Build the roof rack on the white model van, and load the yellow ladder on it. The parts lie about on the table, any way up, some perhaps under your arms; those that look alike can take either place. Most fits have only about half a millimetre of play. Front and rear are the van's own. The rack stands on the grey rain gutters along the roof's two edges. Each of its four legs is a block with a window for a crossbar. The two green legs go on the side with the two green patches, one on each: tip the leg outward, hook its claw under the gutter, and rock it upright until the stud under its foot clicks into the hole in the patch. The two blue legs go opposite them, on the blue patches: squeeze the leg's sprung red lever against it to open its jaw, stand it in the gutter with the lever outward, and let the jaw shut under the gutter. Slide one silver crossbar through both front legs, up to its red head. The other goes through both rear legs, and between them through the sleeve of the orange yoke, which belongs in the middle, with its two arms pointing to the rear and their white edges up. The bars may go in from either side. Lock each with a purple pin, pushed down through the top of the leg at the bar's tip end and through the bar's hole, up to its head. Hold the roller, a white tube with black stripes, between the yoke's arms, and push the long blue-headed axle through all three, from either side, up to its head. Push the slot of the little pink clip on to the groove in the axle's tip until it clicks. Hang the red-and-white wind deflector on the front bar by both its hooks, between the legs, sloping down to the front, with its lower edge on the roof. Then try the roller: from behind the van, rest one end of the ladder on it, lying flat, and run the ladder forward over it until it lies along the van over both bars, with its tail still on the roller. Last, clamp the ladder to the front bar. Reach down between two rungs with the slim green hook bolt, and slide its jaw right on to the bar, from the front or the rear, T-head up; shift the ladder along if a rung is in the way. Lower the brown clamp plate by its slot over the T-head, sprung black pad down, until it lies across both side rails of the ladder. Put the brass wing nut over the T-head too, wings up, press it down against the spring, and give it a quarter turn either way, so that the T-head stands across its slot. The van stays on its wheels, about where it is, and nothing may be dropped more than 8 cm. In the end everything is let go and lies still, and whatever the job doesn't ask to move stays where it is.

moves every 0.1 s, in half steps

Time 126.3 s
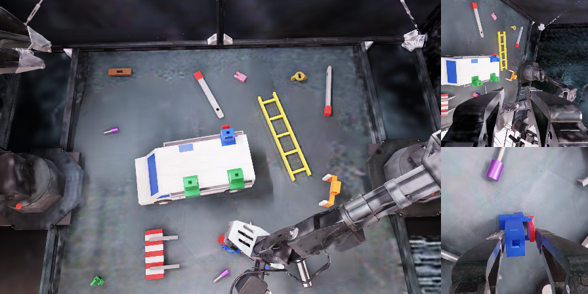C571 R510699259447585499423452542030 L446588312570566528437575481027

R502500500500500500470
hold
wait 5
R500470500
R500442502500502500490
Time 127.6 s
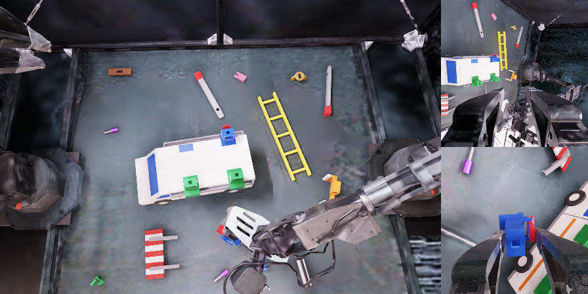C571 R508677264450587501425456549030 L446588312570566528437575481027

R464374563483532492490
R461378567483534492490
R459384574483536492490
R458390580482538489490
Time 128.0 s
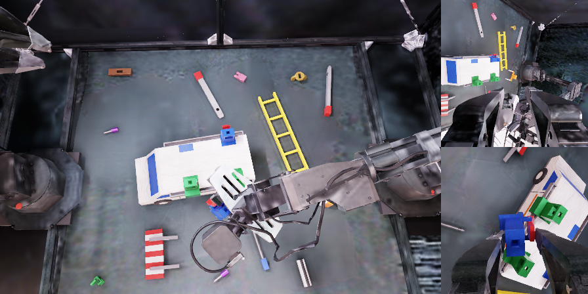C571 R502656276455589502435466568030 L446588312570566528437575481027

R454412587482540487490
R453432591483540486490
R454458587482538487490
R458478580482538487490
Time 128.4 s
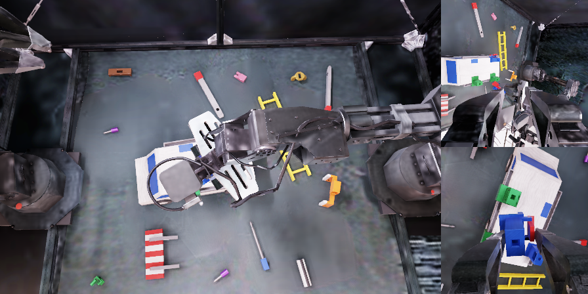C571 R496645290462592503448476582030 L446588312570566528437575481027

R467492560486528490490
R467510558488528491490
R464520561487530493490
R467522558487528493490
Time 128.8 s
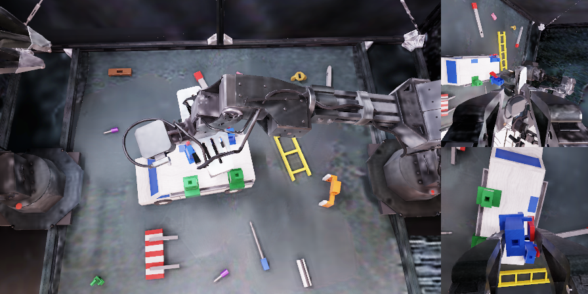C571 R490645300468595502463486592030 L446588312570566528437575481027

R469534560487526493490
R470544556487526493490
R471550552489524493490
R479536542493518496490
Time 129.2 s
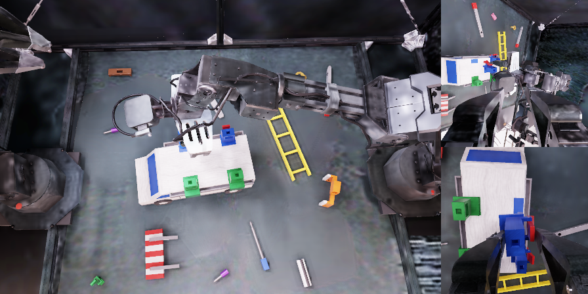C571 R485653311474597500479494598030 L446588312570566528437575481027

R486534525494510499490
R488536514496506499490
R492542508498506500490
R496542507
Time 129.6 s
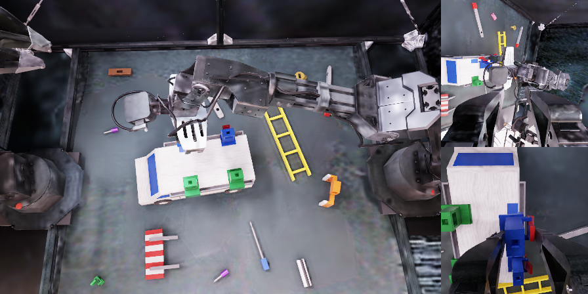C571 R483659313474597500482496598030 L446588312570566528437575481027

R498538510499504498490
R498528510
R500524510499504498490
R500528510
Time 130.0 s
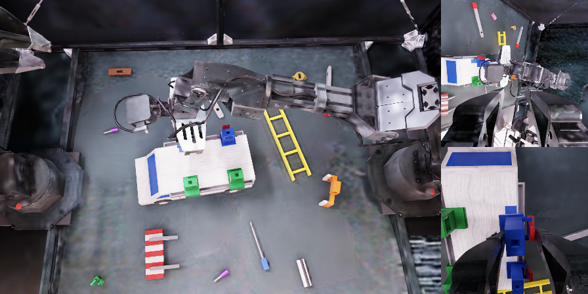C571 R483662314474597500483496598030 L446588312570566528437575481027

R500528508497504497490
R498528508
R499522506
R501516506
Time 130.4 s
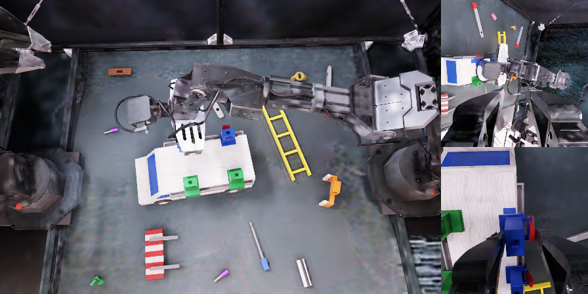C571 R483665315474597499484497599030 L446588312570566528437575481027

R501510504
R500508502
R501508504
R501508502
R501508504
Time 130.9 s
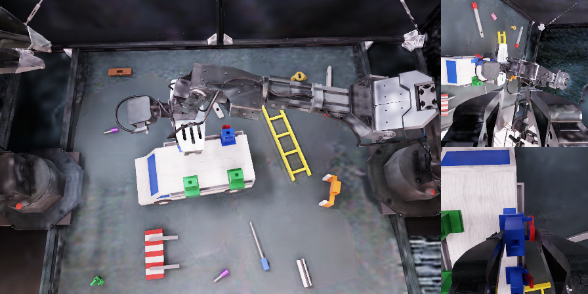C571 R483666315475597499484497599030 L446588312570566528437575481027

R501506504
R500504500
hold
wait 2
R500506500
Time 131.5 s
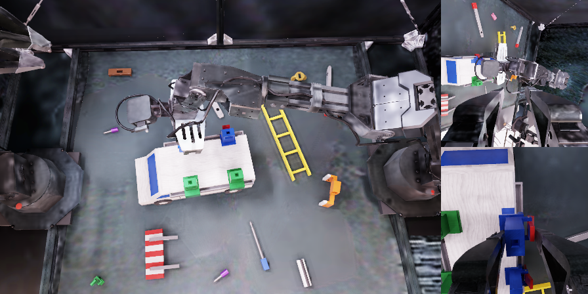C571 R483666315475597499484497599030 L446588312570566528437575481027

R500512500
R500516500
R500516500
R498516501
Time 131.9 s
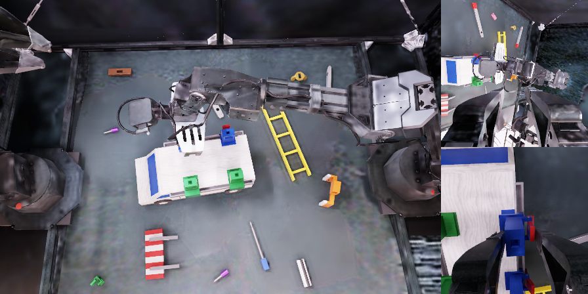C571 R483669315475597499485498599030 L446588312570566528437575481027

R500514502500502502490
R500516502
R500510502
R500504502
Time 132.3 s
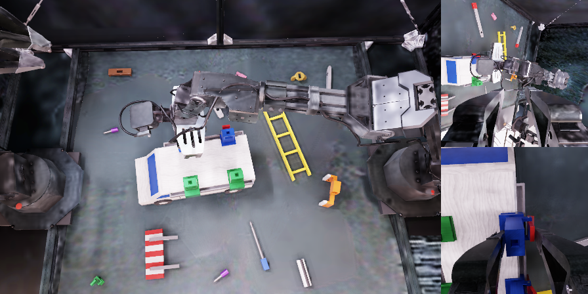C571 R483672315475597498485498599030 L446588312570566528437575481027

R500504500
R500508498
R499510498
R499510498
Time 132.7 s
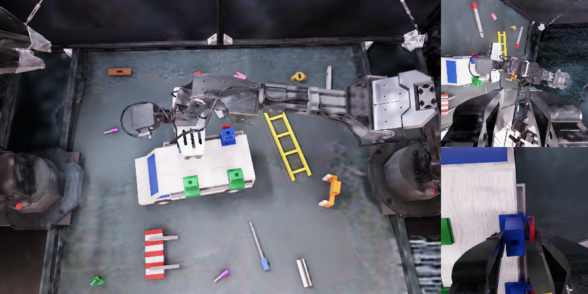C571 R483674315475597498486498599030 L446588312570566528437575481027

R500500500
R500500500
hold
hold
R500500498500500500524
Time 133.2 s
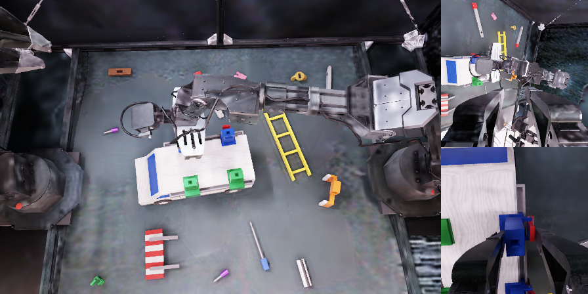C571 R482674315474597498486498599031 L446588312570566528437575481027

R500502498500500500524
R500500498500500500520
hold
hold
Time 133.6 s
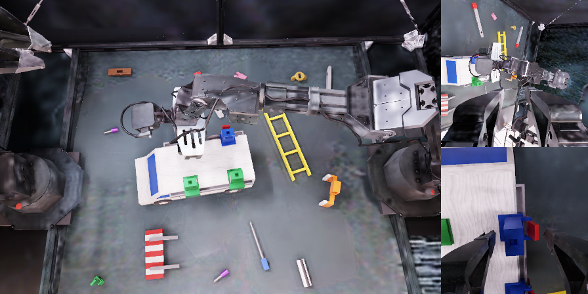C571 R483674315475597498486498599053 L446588312570566528437575481027

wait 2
R502492500
R504484501
R512458501
R516426500
R508428500
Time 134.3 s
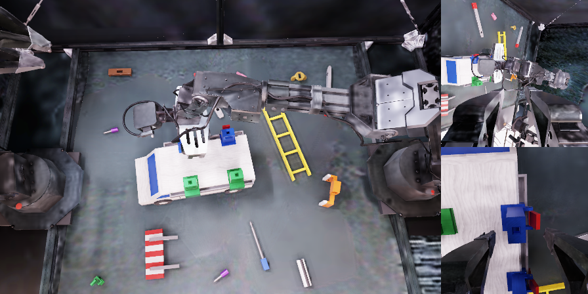C571 R485671315478597498486499599053 L446588312570566528437575481027

R500444502501500506500
R495466503501500506500
R495472503501500506500
R495472503501500506500
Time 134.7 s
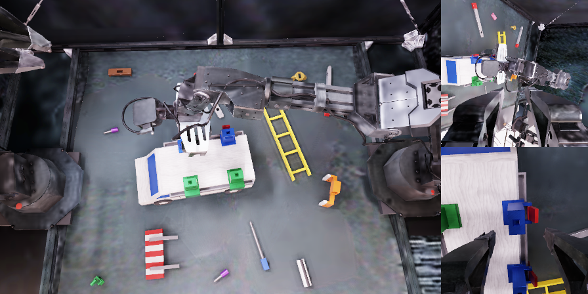C571 R486668315477597498486499599053 L446588312570566528437575481027

R495472503501500506500
R495476503501500506500
R498484501
R499494504
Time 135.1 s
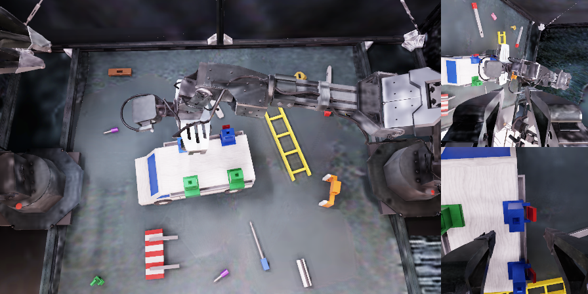C571 R485666315475597498486498599053 L446588312570566528437575481027

R499498504
hold
hold
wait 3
R502478507500506498500
